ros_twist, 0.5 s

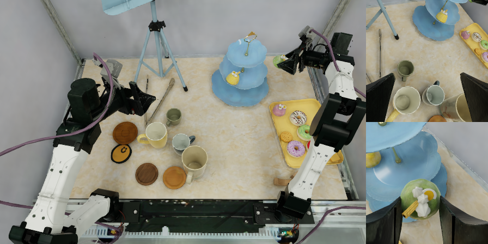R 541 -346 199, 58 77 -27, 80 -60 -2, 44. L 290 165 325, 75 -62 -25, -52 -77 37, 89. Camera -160 12 950, 49 4 -87, 1 -100 -4

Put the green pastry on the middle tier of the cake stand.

right_twist: {linear: {x: 0.025, y: 0.041, z: -0.038}, angular: {x: -0.02, y: 0.00, z: 0.04}}
right_gripper: {position: 0.040}
left_twist: {linear: {x: 0.000, y: 0.000, z: 0.000}, angular: {x: 0.00, y: 0.00, z: 0.00}}
left_gripper: {position: 0.089}
